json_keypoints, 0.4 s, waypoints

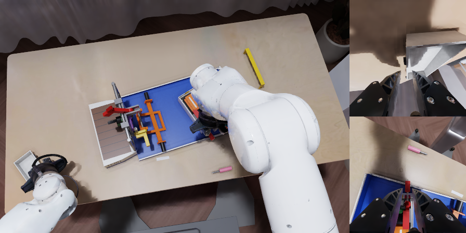R 417 -137 69, -21 -10 -97, -44 90 0, 22. L 393 438 28, 54 47 -70, -55 82 14, 23. Camera 172 15 999, 31 -4 -95, -14 -99 0
{"right": {"points": [441.8, -124.6, 185.8, 426.2, -155.4, 69.0, 407.8, -117.9, 69.0]}, "left": {"points": [329.1, 381.1, 111.9, 381.8, 455.5, 31.1, 405.2, 420.4, 25.3]}}

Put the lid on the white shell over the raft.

{"right": {"points": [441.8, -124.7, 186.0, 426.1, -155.2, 69.2, 408.0, -118.2, 69.2]}, "left": {"points": [335.1, 386.7, 104.6, 388.3, 460.8, 23.7, 411.4, 425.6, 17.9]}}
